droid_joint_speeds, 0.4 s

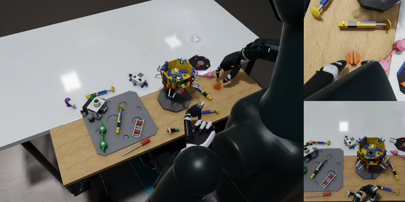R joints -45 -57 52 8 -21 -6 37, 448 -282 46, -6 42 -91, 98 21 3, 28, tips -29 56 214, -22 101 207, -28 67 143, -46 80 131, -69 89 130. L joints -4 24 -56 -19 -130 -2 13, 296 -27 127, 86 -43 26, -25 -81 -53, 42, tips 5 60 219, 0 122 214, 16 73 153, 34 84 140, 58 94 142. Camera -140 383 901, 56 -28 -78, -45 -89 0

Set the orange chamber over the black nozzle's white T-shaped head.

[-0.02, 0.00, 0.02, 0.02, 0.01, -0.02, 0.00, 0.73, 0.000, 0.000, 0.000, 0.000, 0.000, 0.000, 0.000, 0.000, 0.000, 0.000, 0.000, 0.000, 0.000, 0.000, 0.000, 0.02, -0.22, 0.14, 0.30, -0.54, 0.08, -0.11, 1.00, 0.000, 0.000, 0.000, 0.000, 0.000, 0.000, 0.000, 0.000, 0.000, 0.000, 0.000, 0.000, 0.000, 0.000, 0.000]
